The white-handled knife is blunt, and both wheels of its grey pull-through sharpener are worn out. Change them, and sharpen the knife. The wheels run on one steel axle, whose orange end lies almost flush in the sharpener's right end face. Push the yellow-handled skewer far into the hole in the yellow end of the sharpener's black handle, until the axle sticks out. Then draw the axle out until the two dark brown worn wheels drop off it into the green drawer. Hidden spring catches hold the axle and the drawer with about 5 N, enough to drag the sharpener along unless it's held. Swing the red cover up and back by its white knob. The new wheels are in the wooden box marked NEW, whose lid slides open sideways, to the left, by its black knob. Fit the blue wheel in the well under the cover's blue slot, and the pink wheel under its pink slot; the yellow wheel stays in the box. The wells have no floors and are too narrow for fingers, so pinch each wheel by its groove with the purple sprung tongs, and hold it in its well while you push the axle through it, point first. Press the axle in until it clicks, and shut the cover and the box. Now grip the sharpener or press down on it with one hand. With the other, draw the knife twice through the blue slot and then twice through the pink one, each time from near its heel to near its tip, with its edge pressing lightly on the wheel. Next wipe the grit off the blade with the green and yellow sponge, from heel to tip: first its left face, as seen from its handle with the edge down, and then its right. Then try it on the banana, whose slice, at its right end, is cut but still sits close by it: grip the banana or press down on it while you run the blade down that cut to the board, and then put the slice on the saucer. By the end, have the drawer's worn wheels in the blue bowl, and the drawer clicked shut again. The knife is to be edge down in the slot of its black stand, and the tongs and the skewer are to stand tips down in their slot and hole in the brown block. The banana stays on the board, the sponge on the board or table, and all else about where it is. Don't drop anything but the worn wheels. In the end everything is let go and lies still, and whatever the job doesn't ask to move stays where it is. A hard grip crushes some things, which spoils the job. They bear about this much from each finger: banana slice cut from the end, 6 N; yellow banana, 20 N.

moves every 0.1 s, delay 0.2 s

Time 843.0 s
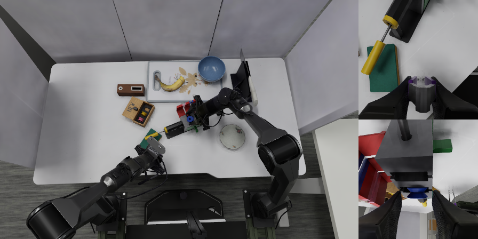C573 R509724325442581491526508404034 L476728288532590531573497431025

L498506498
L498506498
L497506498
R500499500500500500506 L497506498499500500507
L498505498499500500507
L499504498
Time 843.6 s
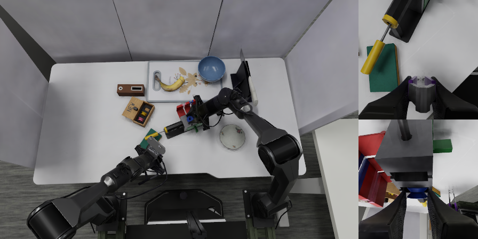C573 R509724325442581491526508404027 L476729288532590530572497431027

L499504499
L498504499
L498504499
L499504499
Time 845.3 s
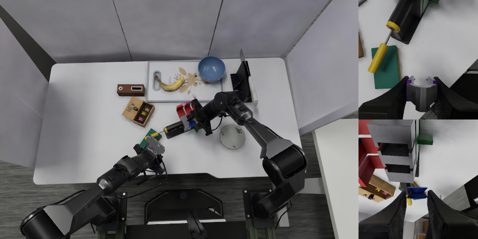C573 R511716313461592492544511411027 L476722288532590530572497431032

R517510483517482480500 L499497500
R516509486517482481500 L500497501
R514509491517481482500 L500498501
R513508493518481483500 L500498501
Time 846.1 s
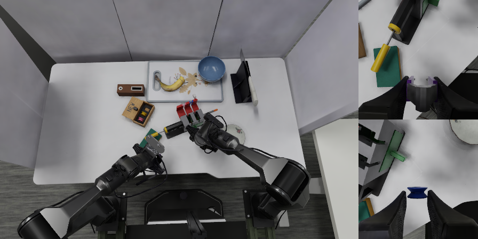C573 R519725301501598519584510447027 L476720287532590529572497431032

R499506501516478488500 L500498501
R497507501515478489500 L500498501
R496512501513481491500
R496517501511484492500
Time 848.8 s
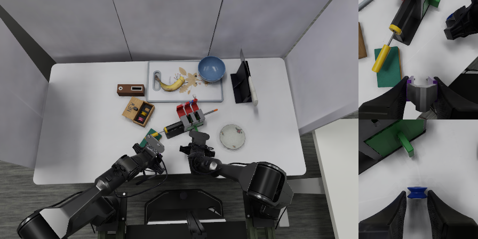C573 R517743300506588546599501484027 L476720288532590529572497431032

R499504499
R499502499
hold
hold
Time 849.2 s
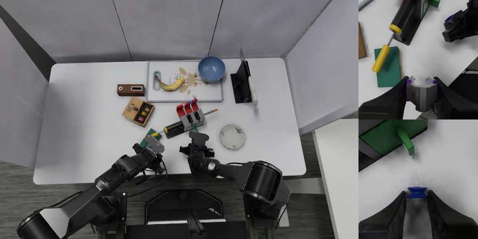C573 R517745300506588547599502484027 L476720288532590529572497431032

R500500499500500500517
R499500499500500500517
R500500499500500500511
hold
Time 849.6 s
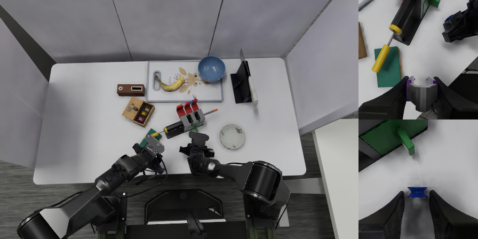C573 R517745300506588547599502484042 L476720288532590529572497431032

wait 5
R499493498
R499486496
R499476493
R500467492
R500457492
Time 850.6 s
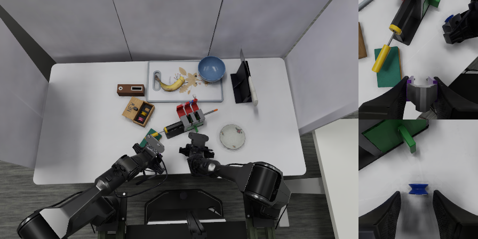C573 R517743298505588547599502485043 L476720288532590529572497431032

R499449493
R500442495
R501437497499502500500
R505443504496507503500
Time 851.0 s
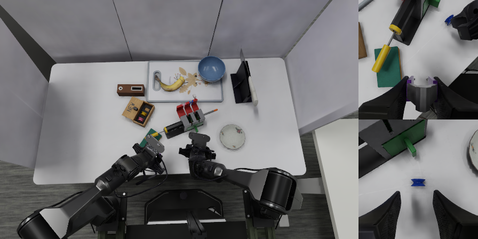C573 R516729296505588548599502485043 L476720288532590529572497431032

R509451510493512506500
R515467522488521512500
R520478531485528516500
R522488540484532519500
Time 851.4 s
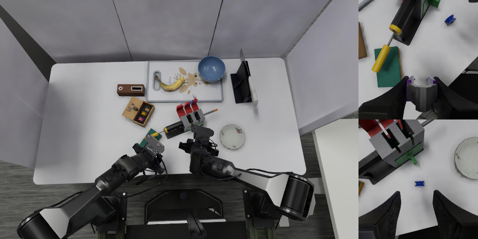C573 R517713300505591542596507474043 L476720288532590529572497431032

R522494545483533521500
R524502551483533522485
R525508555483532522485
R530515558484532523491
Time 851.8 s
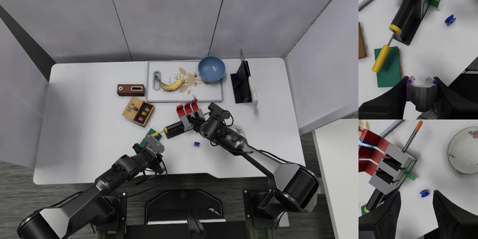C573 R525711315497597525576518438038 L476720288532590529572497431032

R534520561485532523500
R528526547489525518500
R520530534493517514500
R508527518497508508500 L506498503499498500500
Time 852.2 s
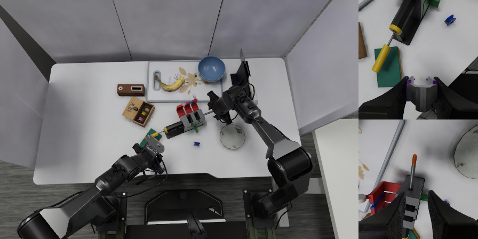C573 R537719335483598511543517412029 L476720288532590529572497431032

R501522512500503505500 L512495506498496501500
R498512506501501503500 L528491513495491502500
R498505504 L541489517493486503500
R498500503 L550490519494482503500
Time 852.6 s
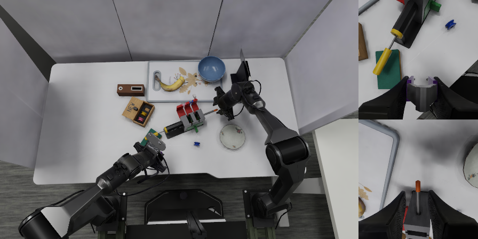C573 R540728338478597508537516409029 L479718290531590530576496435032

R499499502 L554491519495479503500
R499499502 L556494517498476503500
R499499502 L557495516500475502500
R499498502 L554499512502474501500
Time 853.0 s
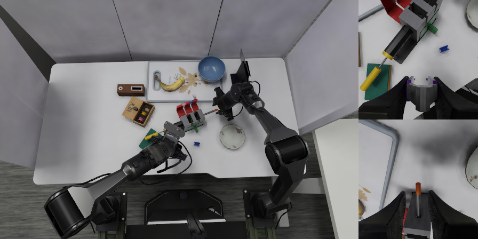C573 R539728338478597508537516409029 L499713299521592532590495456032

R499498503 L552502509504474500500
R499498502 L537512505504481500500
R500498502 L523520502503487500500
R500498502 L510524500502494501500
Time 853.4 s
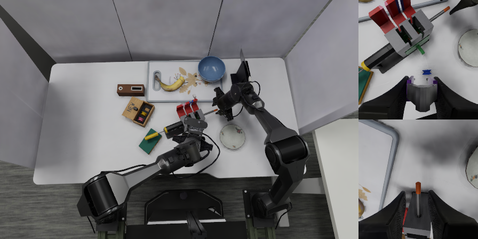C573 R539728338478597508537516409029 L515714302512591540598496480032

R500499502 L504523500
R500499502 L503516499
R500499502 L502511498
R500499502 L501508497
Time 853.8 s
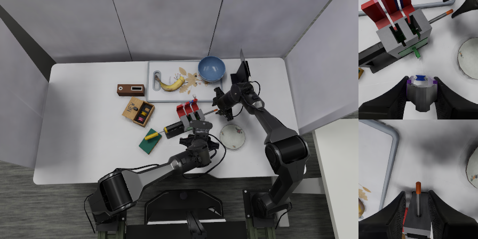C573 R539728338477597508537517409029 L517718303510590542599496485032

R500499502 L500507497
L500507497
L500507497
L500507497
L500507497
L500506497
L500504498
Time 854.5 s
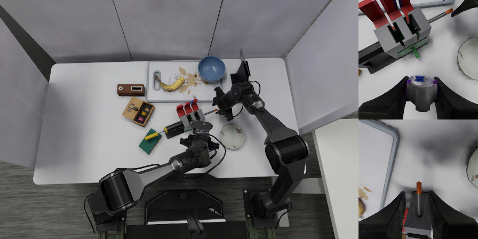C573 R539728338477597509537517409029 L517719303510590542599496484032

hold
hold
hold
hold
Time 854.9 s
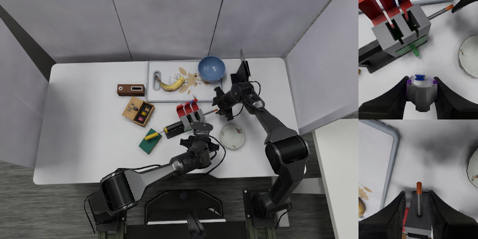C573 R539728339477597509537517409029 L517720302510590542599497484032

R500504501 L499504501
R501509501500500501500 L500507501
R501514501500500502491 L500511502500501500500
R501518500499500502491 L500512502
R501519498498500501495 L500513502
R501517497 L500513502
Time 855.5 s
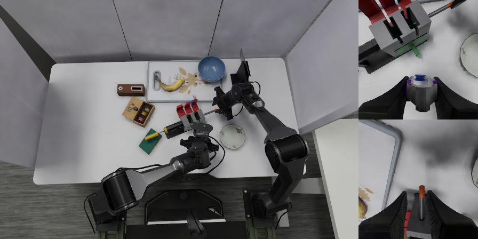C573 R539731340475596510536519409021 L517723302510590542598497482032

R501511496 L500511502
R501506496 L500510502
R501503496 L499508501
R501503496 L499507501
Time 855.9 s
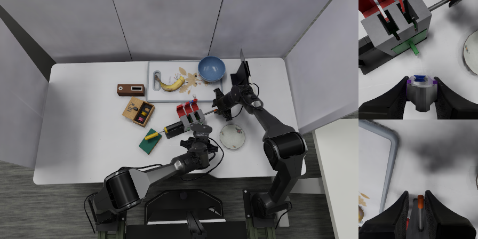C573 R539734340475596509536518409021 L517728302510590542598497482032

R501503496499500500487 L499504501
R500502497499500500487 L499502502
R500501498499500500493 L499500502
R500501498
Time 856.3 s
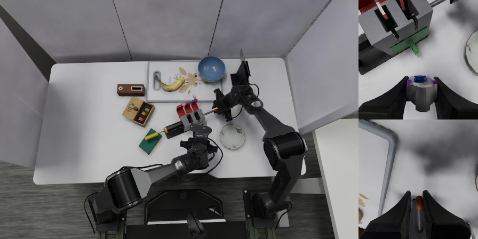C573 R539735340475596509536518409008 L517729302510590542598497482032

R500501498
R500501498
R500501498
R500501498
R500500498500500498500
R501498498501500496500
R501497498502501495500 L500500500500500500490
R501496499503501493500 L500500500500500500490
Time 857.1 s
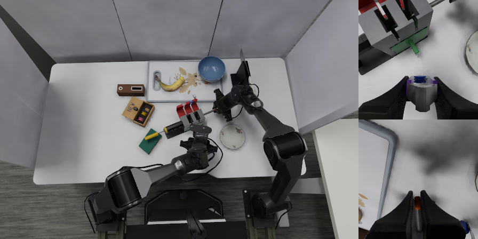C573 R539735340475596509536518408008 L517729302510590542598497482032

R503495500502501495500 L500495500500500500493
R504496502502500497500 L500490500500500500493
R505496502 L500479500500500500493
R505496503 L500467500
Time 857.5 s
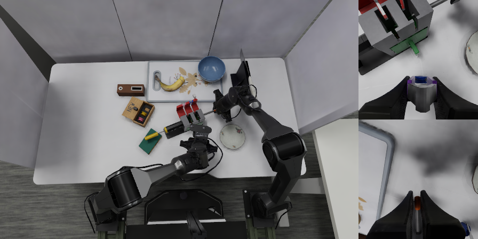C573 R540735339480597510536516408008 L517729302510590542598497482029

R504496502 L500455501500501499490
R504496502 L500448502499503500490
R504496502 L500448508498509500504
R504496502 L499449513497515501500
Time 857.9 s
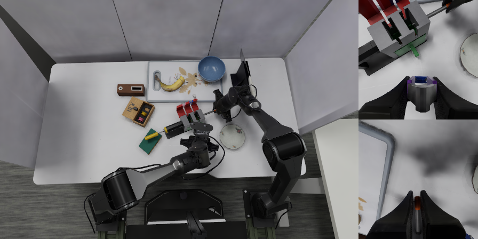C573 R540735339480597510536516408008 L517717304511590542598498480029

R504496502 L499455520496524501490
R503496502 L500459524496530501490
R501497501 L501466526498534501490
R500497500 L501471526499536500504
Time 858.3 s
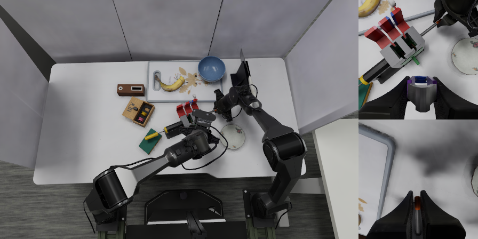C573 R541735340481598510536517408008 L517704312519592534590498457029

R499498500 L502479526500538499500
R499498500 L503485526501538499490
R499498500 L504491526502537497490
R499498500 L504494526504536496504
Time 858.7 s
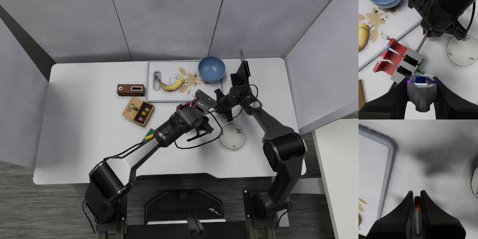C573 R541735340481598510536517408008 L516699321529592525570497428029

R499498500 L504503520504529496500
R499498500 L504509514503522496490
R499498500 L505512506501512497490
L506513502501506497504
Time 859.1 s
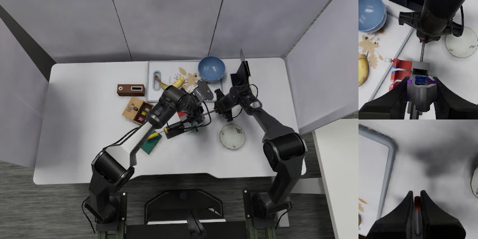C573 R541734340481598510536517408008 L515701330538591516542498409029

L506508500501502497500
L506503499500501497490
L506498499
L505496498500501497504
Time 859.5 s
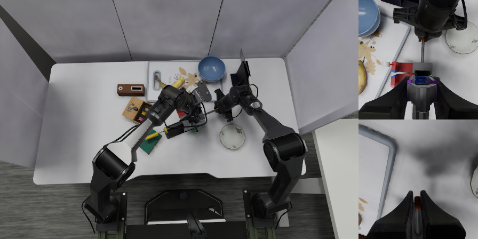C573 R541734340481598511536517408008 L516705331539591515538499408029

L505496498
L505496499500501498490
L504496499
L504496499500500498504
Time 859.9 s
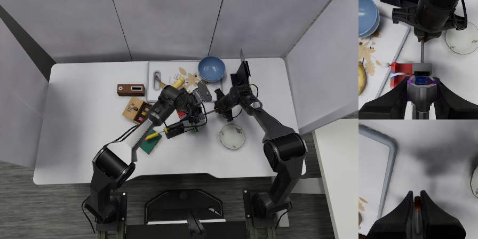C573 R541734340481598511536517408008 L516705331539591515538498407029

L505495498
L504495499500500498490
L504495499
L504495498500501498504
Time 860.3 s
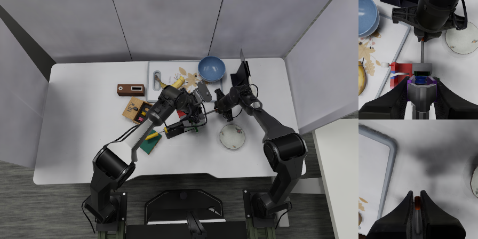C573 R541734340481598511536517408008 L516705331539591515538498407029

L504495498
L505495498500501498490
L505495499
L504495499500500498504
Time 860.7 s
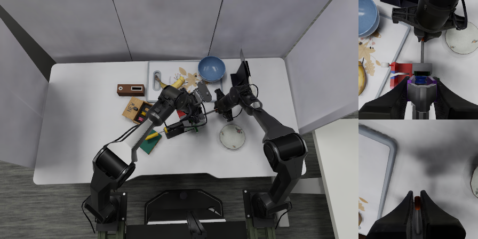C573 R541734340481598511536517408008 L516705331539591515538498407029

L504495498
L504495498500501498490
L504495498
L504495498500501498504
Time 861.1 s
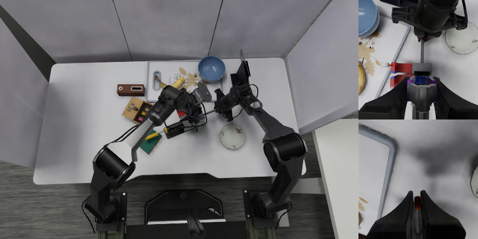C573 R541734340481598511536517408008 L516705331539591514538498407029

L504495498
L505495498500500498490
L505495498
L504495499500500498504
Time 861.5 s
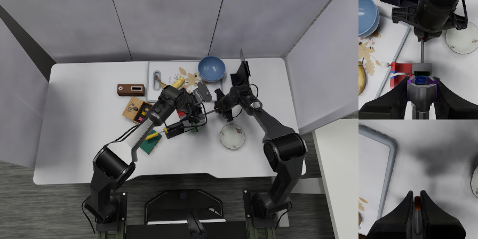C573 R541734340481598511536517408008 L516705331539591514538498407029

L504495499
L504497498501500498490
L504500498
L504502498
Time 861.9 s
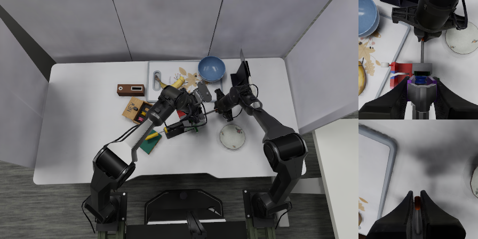C573 R541734340481598511536517408008 L516705331539591515538498407029

L504502499502500498504
L505502499
L507504499501500499490
L507505499
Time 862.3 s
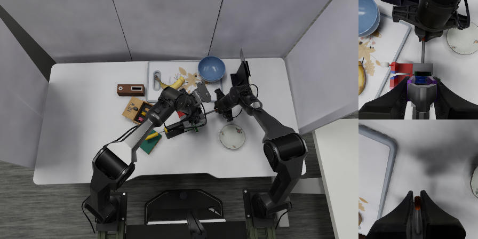C573 R541734340481598511536517408008 L516706331540590516539499408029

L507507498
L506510498
L505513498499501500504
L504514497499501500490
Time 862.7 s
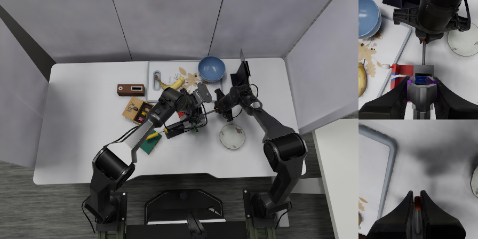C573 R541734340481598511536517408008 L517707331540590518539500408029

L504511496500501500493
L503514496499501500493
L502512496499501500493
L503508498
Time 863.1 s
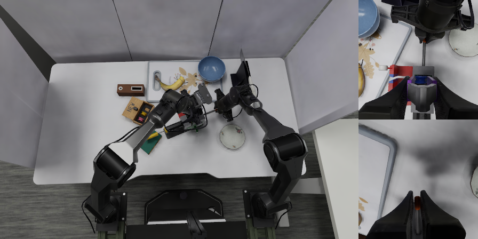C573 R541734340481598511536517408008 L517711331540590517539500408029

L503507498
L504507497
L504507497
L504508497500500499490
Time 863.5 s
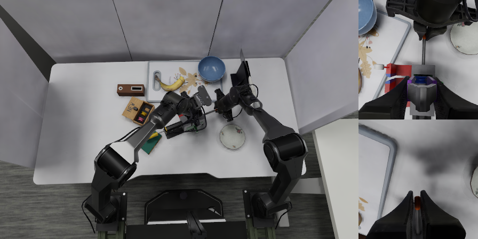C573 R541734340481598511536517408008 L517713331539590517539501408029

L504507497
L504504497500500499504
L504501497
L503499497500501499490
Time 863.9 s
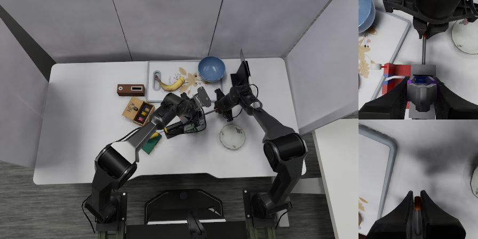C573 R541734340481598511536517408008 L517716331539590518539501408029

L503499497
L504499497500501499504
L504499497
L504498497500501499490
